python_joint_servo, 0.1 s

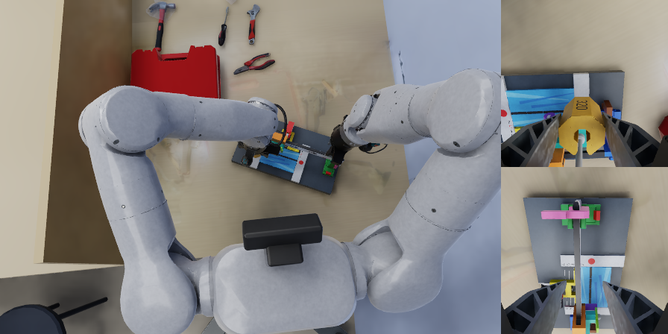R joints 56 -76 -96 -122 -77 -1 -20, 329 -213 174, 9 19 -98, -90 43 0, 33. L joints -25 -80 43 -104 12 -26 -41, 361 -3 141, 9 -3 -100, 45 89 2, 38. Camera 22 50 1057, 30 -3 -95, -10 -99 0
right.servo_j([0.978, -1.326, -1.677, -2.137, -1.347, -0.012, -0.356])
right.gripper.move(0.033)
left.servo_j([-0.433, -1.399, 0.750, -1.807, 0.210, -0.453, -0.711])
left.gripper.move(0.038)

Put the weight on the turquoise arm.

right.gripper.move(0.034)
left.servo_j([-0.428, -1.420, 0.741, -1.788, 0.178, -0.433, -0.730])
left.gripper.move(0.000)
